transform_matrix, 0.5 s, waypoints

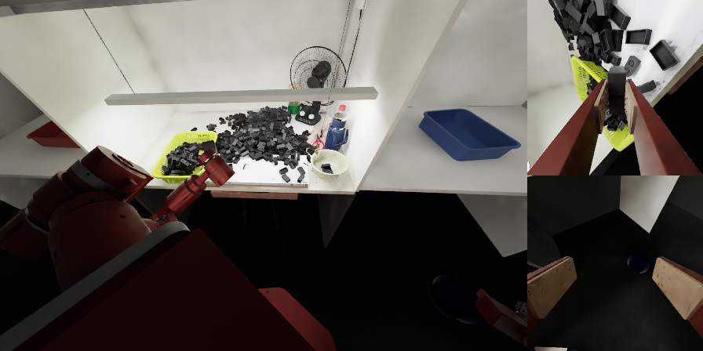R 592 -396 -26, 76 2 -65, 2 -100 0, 74. L 372 621 114, 35 61 -71, -41 -58 -70, 15. Base. Head 42 50. Camera 110 51 663, 46 47 -75, 66 -75 -6
right matrix: 0.654 0.025 0.756 0.592 0.017 -1.000 0.018 -0.396 0.756 0.002 -0.654 -0.026; gripper: 0.074
left matrix: 0.842 -0.411 0.349 0.372 -0.537 -0.581 0.611 0.621 -0.048 -0.702 -0.711 0.114; gripper: 0.015
base: 0.000 0.000 0.000
head: 0.733 0.873

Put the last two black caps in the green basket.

left matrix: 0.547 -0.813 0.198 0.295 -0.837 -0.525 0.154 0.735 -0.021 -0.250 -0.968 0.115; gripper: 0.000
head: 0.732 0.872
